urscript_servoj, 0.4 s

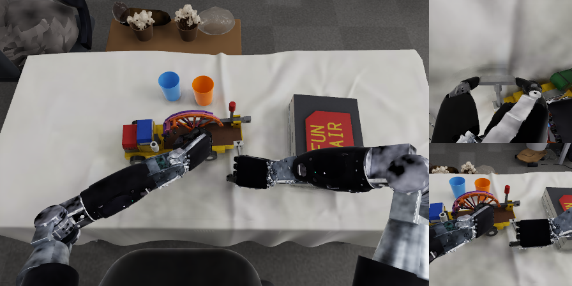R joints -101 -44 125 -96 23 6 -22, 350 -99 31, 35 30 -89, -5 95 30, 56, tips 29 -4 146, 17 76 143, 2 26 75, -14 30 76, -32 34 79. L joints -56 28 -58 -81 -109 -12 -24, 468 31 53, 86 6 -51, 7 -100 -1, 19, tips -16 28 139, -5 70 136, 6 33 70, 22 35 69, 39 39 69. Camera 112 -23 772, 42 0 -91, -1 -100 0
servoj([-1.7640, -0.7599, 2.1750, -1.6750, 0.3962, 0.1048, -0.3838]) # right
rq_move(110) # right
set_thumb([0.029, -0.004, 0.146]) # right
set_index([0.017, 0.076, 0.143]) # right
set_middle([0.002, 0.026, 0.075]) # right
set_ring([-0.014, 0.030, 0.076]) # right
set_little([-0.032, 0.034, 0.079]) # right
servoj([-0.9799, 0.4810, -1.0183, -1.4072, -1.9062, -0.2081, -0.4266]) # left
rq_move(209) # left
set_thumb([-0.016, 0.028, 0.139]) # left
set_index([-0.005, 0.070, 0.136]) # left
set_middle([0.006, 0.033, 0.070]) # left
set_ring([0.022, 0.035, 0.069]) # left
set_little([0.039, 0.039, 0.069]) # left

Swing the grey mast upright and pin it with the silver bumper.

servoj([-1.7640, -0.7599, 2.1761, -1.6750, 0.3960, 0.1049, -0.3836]) # right
rq_move(227) # right
set_thumb([0.029, -0.005, 0.146]) # right
servoj([-1.0022, 0.4890, -0.9979, -1.4407, -1.8803, -0.2452, -0.4557]) # left
rq_move(255) # left
